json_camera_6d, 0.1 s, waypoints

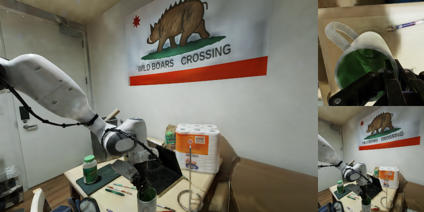R -83 397 571, 4 100 9, -74 -3 67, 9. Camera 599, -2 -99 -12
{"arm": {"position": [-0.083, 0.397, 0.571], "rotation": [-0.666, 0.092, -0.740, -0.745, -0.029, 0.667], "gripper": 0.009}}

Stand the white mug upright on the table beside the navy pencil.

{"arm": {"position": [-0.085, 0.386, 0.565], "rotation": [-0.655, 0.101, -0.749, -0.755, -0.028, 0.656], "gripper": 0.000}}
